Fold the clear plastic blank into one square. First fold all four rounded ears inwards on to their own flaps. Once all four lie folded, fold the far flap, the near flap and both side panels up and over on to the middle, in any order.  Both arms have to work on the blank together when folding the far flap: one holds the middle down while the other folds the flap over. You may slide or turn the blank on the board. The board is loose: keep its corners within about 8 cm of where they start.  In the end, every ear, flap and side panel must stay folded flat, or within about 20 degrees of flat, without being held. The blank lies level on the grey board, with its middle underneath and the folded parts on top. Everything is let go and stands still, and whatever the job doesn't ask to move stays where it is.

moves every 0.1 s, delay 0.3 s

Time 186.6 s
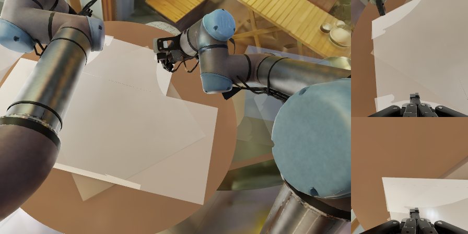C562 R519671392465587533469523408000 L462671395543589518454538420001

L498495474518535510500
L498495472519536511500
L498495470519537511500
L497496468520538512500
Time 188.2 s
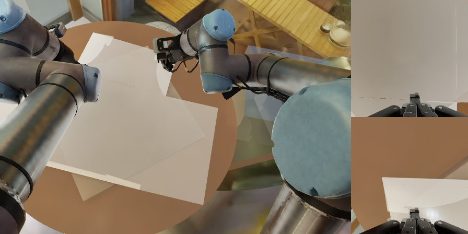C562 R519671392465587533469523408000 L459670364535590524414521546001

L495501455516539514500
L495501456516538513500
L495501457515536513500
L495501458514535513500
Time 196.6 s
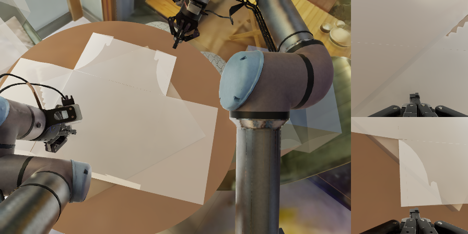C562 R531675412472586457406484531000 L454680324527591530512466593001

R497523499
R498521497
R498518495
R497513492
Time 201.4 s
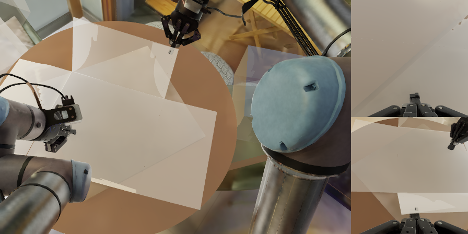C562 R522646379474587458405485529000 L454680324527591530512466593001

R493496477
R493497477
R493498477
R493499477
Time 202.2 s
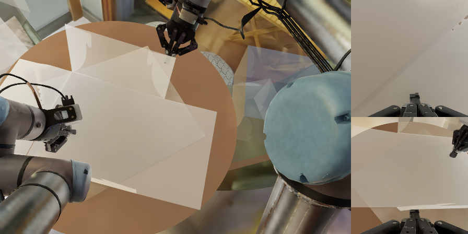C562 R519645368474588460405486529000 L454680324527591530512466593001

R493503477501500500500
R493504477
R494504478
R494506478501499499500
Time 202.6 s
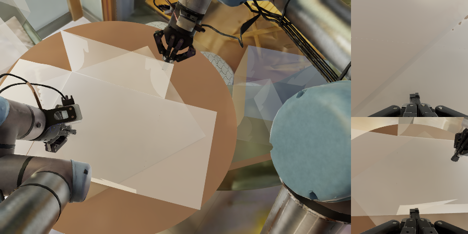C562 R517646363474588460405486529000 L454680324527591530512466593001

R494507478
R493508478
R494508479
R494509479501500499500
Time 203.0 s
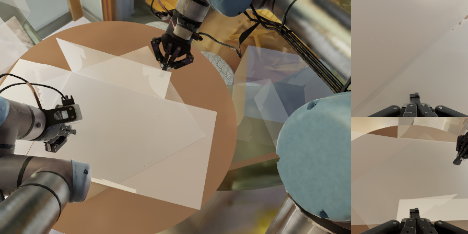C562 R516648357475588460405486529000 L454680324527591530512466593001

R494510480
R494511480
R495511481
R495512481502500500500
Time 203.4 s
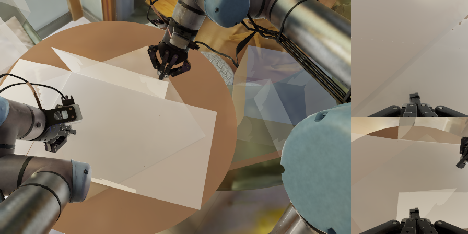C562 R515650352475589460405486528000 L454680324527591530512466593001

R495513482
R494514482
R494514483
R495515483
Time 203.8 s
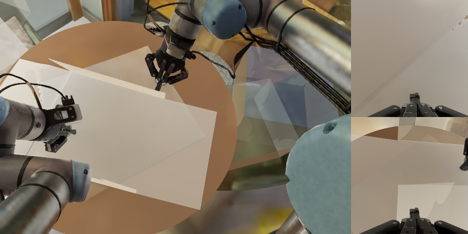C562 R513653348476589461405486528000 L454680324527591530512466593001

R495515484
R495516484
R495516486
R496517487
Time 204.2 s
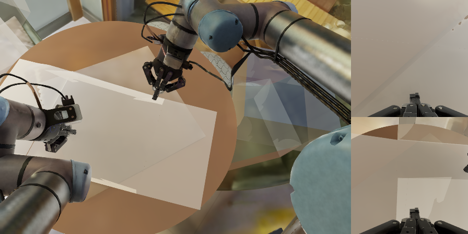C562 R512657344476589462405486528000 L454680324527591530512466593001

R496518487
R496519488
R496519489
R496520490
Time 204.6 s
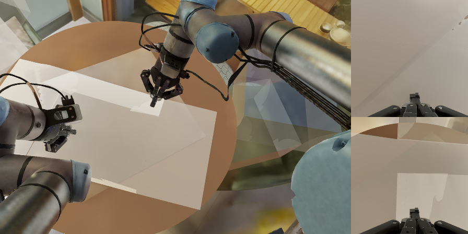C562 R511662341476589462405486528000 L454680324527591530512466593001

R496521490
R497522491
R497518493
R498519494
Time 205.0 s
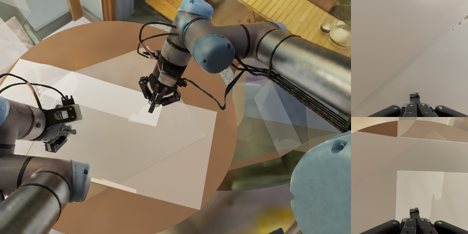C562 R510666338476589462405486528000 L454680324527591530512466593001

R498519495
R498520495
R498516496
R498513497
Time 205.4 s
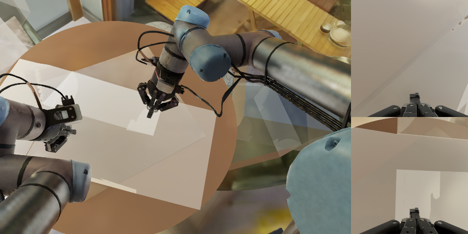C562 R510672336476589462405486528000 L454680324527591530512466593001

R498511497
R499509498
R499508498
R499506498
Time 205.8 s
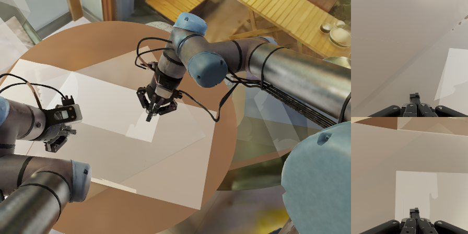C562 R510675336476589462405486528000 L454680324527591530512466593001

R499504499
R499496499
R499489499
R499483499
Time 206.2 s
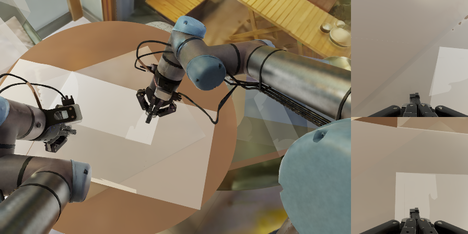C562 R510677335476589462405486528000 L454680324527591530512466593001

R499477500
R499474501
R499474501
R499479501
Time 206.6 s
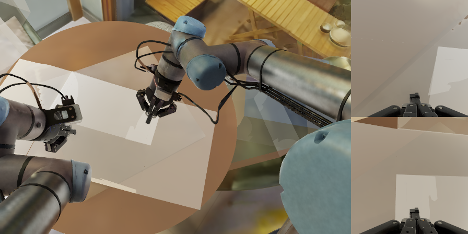C562 R510674335476589462405486528000 L454680324527591530512466593001

R499485501
R499490501
R499494501
R499496501
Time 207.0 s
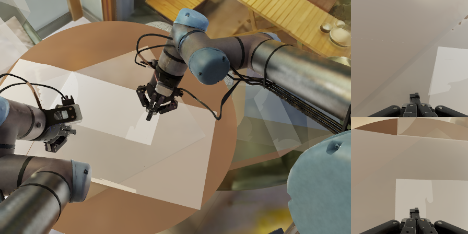C562 R510670335476589462405486528000 L454680324527591530512466593001

R499497501
R499498501
hold
hold
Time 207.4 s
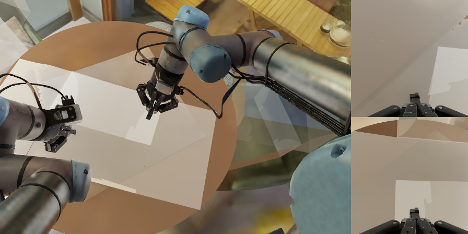C562 R509668335476589462405486528000 L454680324527591530512466593001

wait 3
L500501500
hold
L499502500
L499502499
L499502499
L499503499
L500502499
L500502499
L500502499
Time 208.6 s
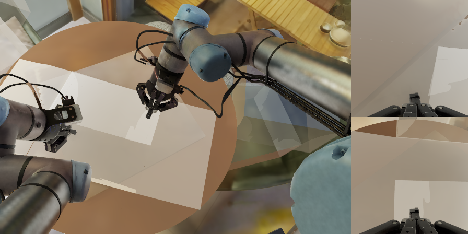C562 R509668335476589462405486528000 L454680324527591530512466593001

L499502499
L499502499
L499502499
L500502499
L500502499
L500502499
L499502499
L499502499
L499502499
L499502499
R500500494505500505540 L500502499
R499499489510500512540 L500502499
R498498484515500518540 L500502499
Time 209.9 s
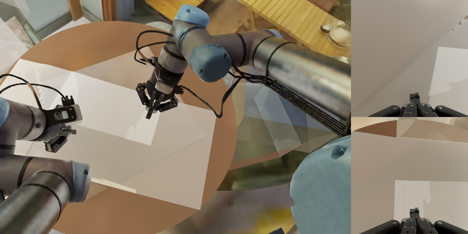C562 R509668335476589462405486528000 L454680324527591530512465593001

R498497481517500521540 L500502499
R498497484515500518540 L499502499
R498497484514500517540 L499502499
R498497485514500517540 L499502499
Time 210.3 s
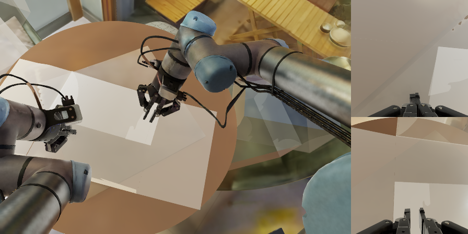C562 R509668332467589469407474526031 L454680324527591530512465593001

R498497486513500516540 L499502499
R498497486513500516533 L500502499
R498497487512500515517 L499502499
R498497487512500514508 L500502499
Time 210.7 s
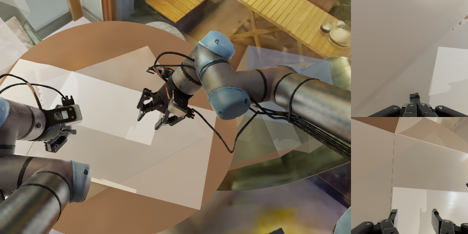C562 R508668329454586480412458523070 L454680324527591530512465593001

R499497489511500513507 L500502499
R499497489510500512500 L500502499
R499497490509500511500 L499502499
R499497491508500510500 L499502499
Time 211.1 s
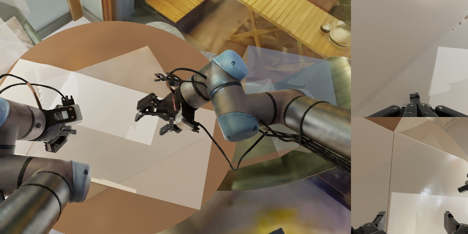C562 R508668325443582488418446518087 L454680324527591530512465593001

R499497492507500509500 L499502499
R499497493507500508500 L500502499
R499498494506500507500 L500502499
R499498495505500506500 L500502499
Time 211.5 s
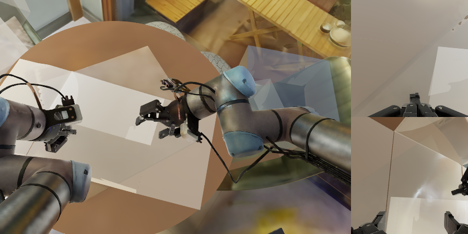C562 R508667323436577494423437514087 L454680324527591530512465593001

R499498495505500506500 L500502499
R499498496504500505500 L499502499
R500498496504500505500 L499502499
R500498496504500505500 L499502499
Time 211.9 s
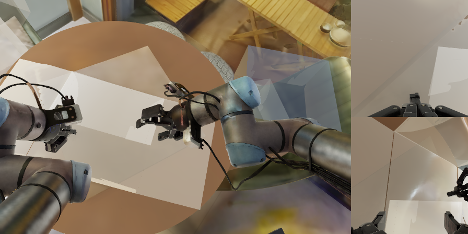C562 R508667321432573497427433511087 L454680324527591530512465593001

R500498497504500505500 L499502498
R500498497504500505500 L500502499
R499499497504501504500 L500502499
R499499496504501504500 L500502499
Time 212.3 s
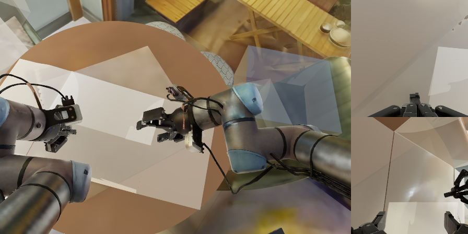C562 R507667320429570499430429509087 L454680324527591530512465593001

R499499496504500504500 L500502499
R500499496503500504500 L499502499
R500499496503500505500 L499502499
R500499497503500504500 L499502499
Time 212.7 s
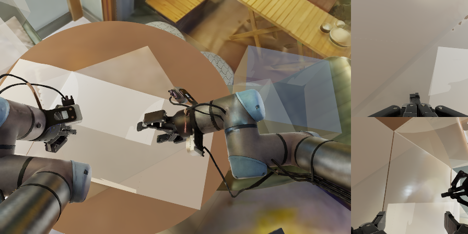C562 R507666319426568502433426506087 L454680324527591530512465593001

R500500498502500503500 L499502499
L500502499
L499502499
L499502499
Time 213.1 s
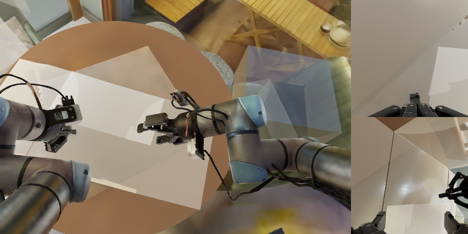C562 R507666319424565504435424505087 L454680324527591530512465593001

L500502498
L500502498
L499502499
L500502499
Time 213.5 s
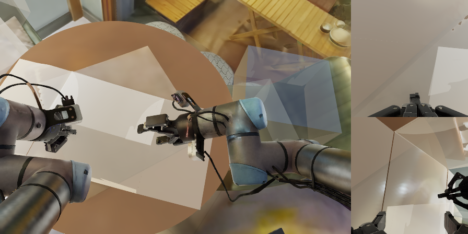C562 R507666318424564504436424504087 L454680324527591530512465593001

L499502499
L499502499
L499502499
L500502498
L500502498
R499505500 L500502498
R498509500 L500502499
R498510499 L499502499
R498512499 L499502499
R498512498 L499502499
R496511499 L499502498
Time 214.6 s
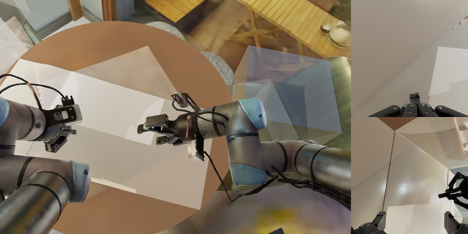C562 R507667319424565504436424504087 L454680324527591531512465593000

R495510500 L500502498
R493508501 L500502498
R491506501 L499502499
R490503502 L500502499
